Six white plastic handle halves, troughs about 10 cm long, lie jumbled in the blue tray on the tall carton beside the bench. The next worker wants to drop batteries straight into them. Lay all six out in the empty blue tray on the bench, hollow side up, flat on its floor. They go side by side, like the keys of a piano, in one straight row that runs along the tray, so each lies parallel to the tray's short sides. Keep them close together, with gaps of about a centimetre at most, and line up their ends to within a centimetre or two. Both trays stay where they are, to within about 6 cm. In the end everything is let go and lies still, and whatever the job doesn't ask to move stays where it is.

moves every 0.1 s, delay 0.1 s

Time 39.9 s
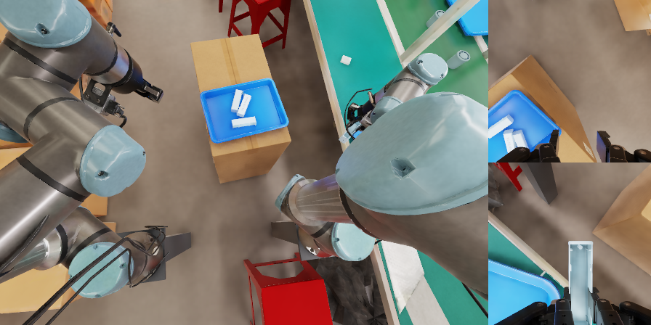C573 R616674334499600500427499568023 L447628334498596529413484546046

R612485456499518500490 L590576528488531507500
R611486456499517500490 L590575529489531506500
R611486456499517500490 L590575529489531506500
R601491459500516500490 L590575529489532505500
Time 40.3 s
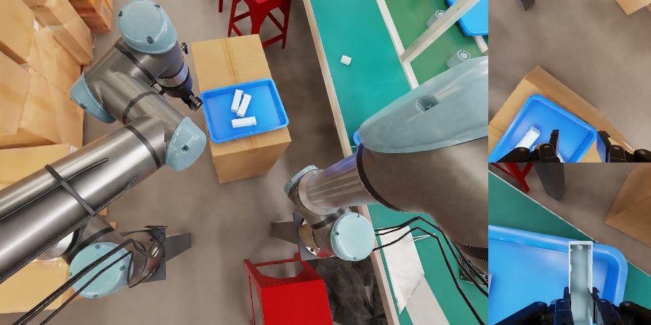C573 R643671324499600500438500578023 L469646341498598520429484568046

R591495463500514500490 L590575529489532504500
R568505472500511500490 L591576529489532503500
R549514480500508500490 L591576530488532503500
R530519488500505500490 L589575529489531502500
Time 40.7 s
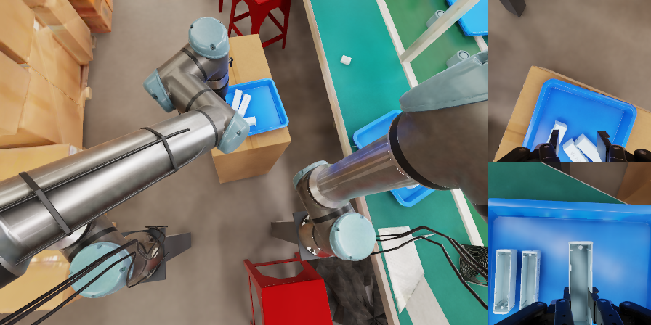C573 R663670315499600500447500585023 L490664348499599512450489586046

R517522493 L587574528489531501500
R509518497 L575568524491527501500
R504515498 L563562521492523500500
R502510499 L544551514494516500500
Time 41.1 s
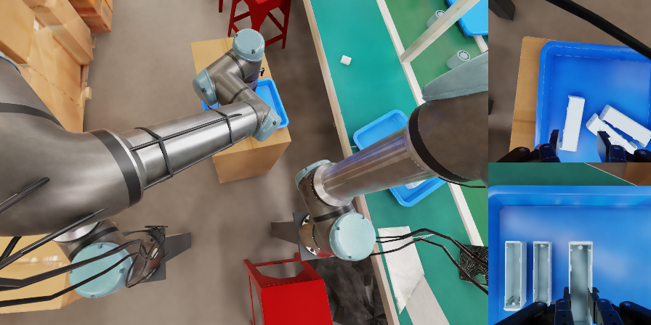C573 R667675314500600500449500586023 L510681354499600503472497596046

R501506500 L529542510496510500500
R500503500 L517532505498506500500
L509524503499503500500
L505516501
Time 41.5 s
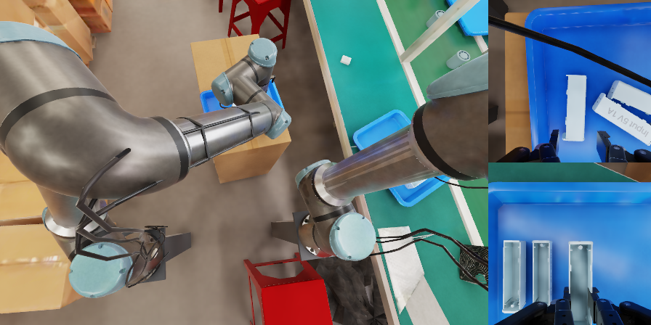C573 R667676314500600500449500586023 L517691356500600500481500598046

L502510501
L501505501
L501503500
hold
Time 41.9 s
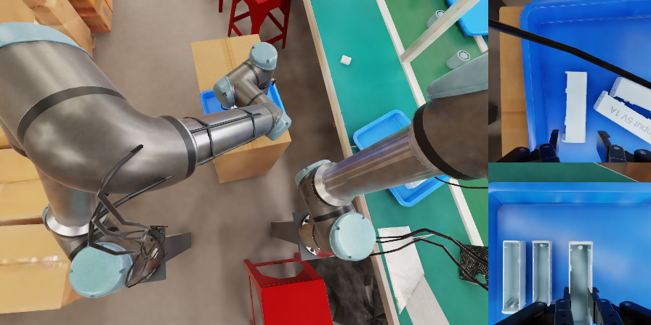C573 R667676314500600500449500586023 L517692357500600500481500598046

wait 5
R500501500 L501501501
R500502500 L502502501
R500506500 L503507501
R501511499 L504512501
R502520497 L503522501
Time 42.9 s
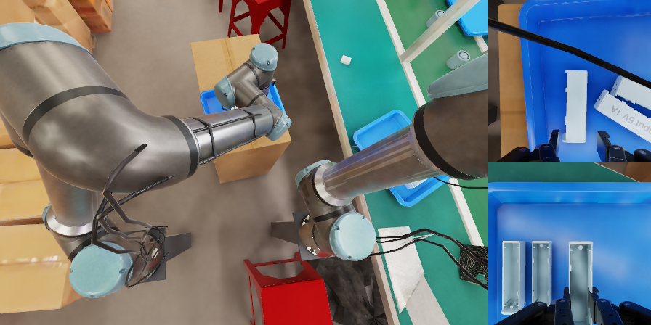C573 R667677314499600500449500586023 L518694357500600500481500598046

R503527495 L502532500
R504531494 L501535500
R504533493 L500536499
R504527494 L499528499
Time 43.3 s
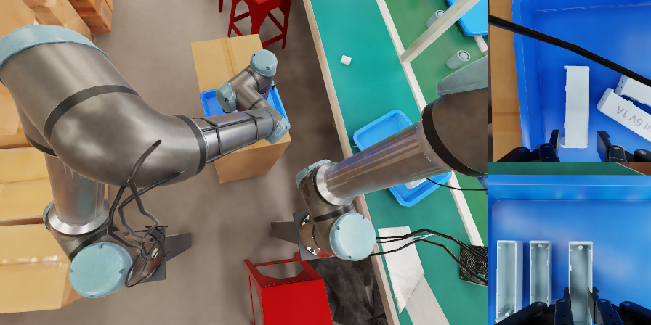C573 R668683313499600500449500586023 L518701357500600500481500598046

R503521495 L499520500
R502513496 L499513500
R502508497 L499507500
R501504498500500500514 L499504500500500500460
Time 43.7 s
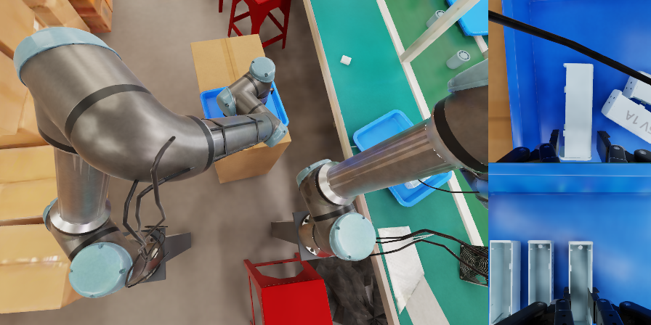C573 R668688312499600500449500586023 L518706357500600500481500598046

R501502499500500500509 L499502500500500500460
R501501499500500500509 L499502500500500500460
R501501499500500500508
R501498499 L499501500500500500470
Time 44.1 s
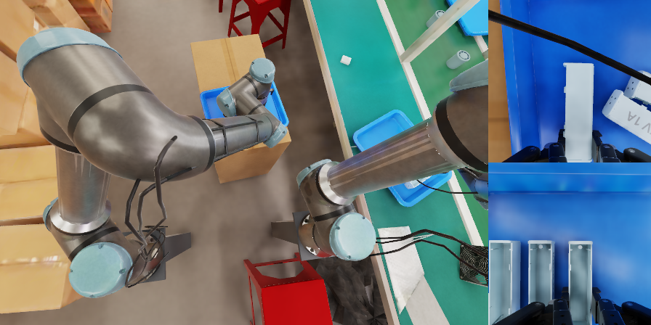C573 R668689312499600500449500586032 L518706357500600500481500598027

R500494500 L499500500500500500473
R500485500 L499497500500500500473
R500475500 L499494500500500500473
R494466503500498501500 L500484500
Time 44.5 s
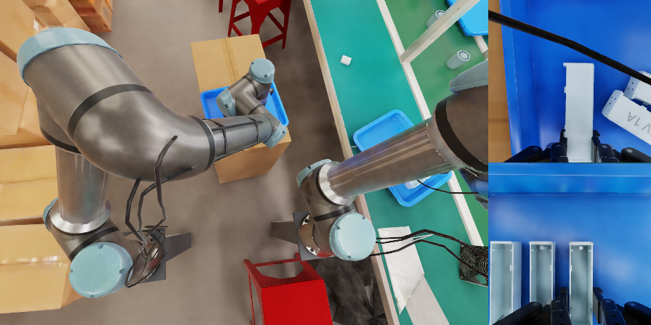C573 R668686311499600500449500586031 L518706357500600500481500598027

R488461506500497502500 L500475500
R468463514500492505500 L502465502500496498490
R449466523500487508500 L504458504501492496490
R427472531500481512500 L507456509500480489490
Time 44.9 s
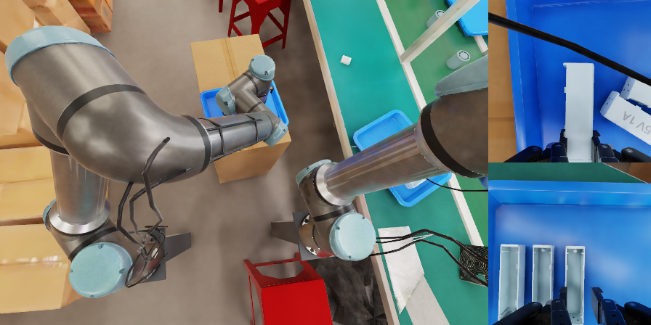C573 R664679313496600499446498584031 L518701357500600500480500598027

R411477538500477515500 L509456513500469484490
R400481542501475517513 L512458519497457477490
R393483544502473518513 L514460523495448472490
R390484545504473519513 L516461525490442468490
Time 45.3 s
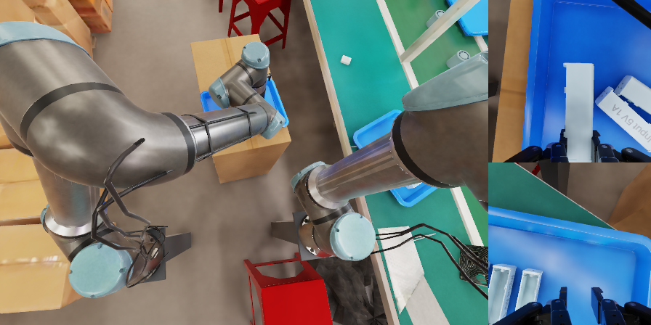C573 R642674322484599498432490572031 L520691360514599501454506589027

R388484546505472519513 L516462527487439466490
R388484546506473520500 L516462528481439464490
R387484546507473520500 L516462528477440463490
R387484546508473520500 L516462528473443463490
